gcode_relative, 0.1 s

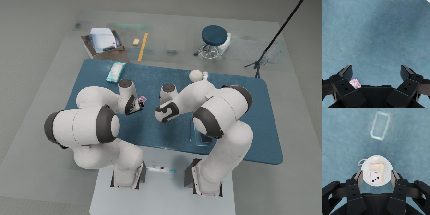R 348 31 57, 0 0 -100, 18 -98 0, 50. L 325 253 104, 0 0 -100, -47 88 0, 85. Camera -185 33 1168, 46 3 -89, 8 -100 1

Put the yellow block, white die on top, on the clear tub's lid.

T1 G91 G1 X0.2 Y-0.4 Z11.3 A0.0 B0.0 C0.0 S50.3
T2 G91 G1 X0.0 Y0.0 Z0.0 A0.0 B0.0 C0.0 S84.5
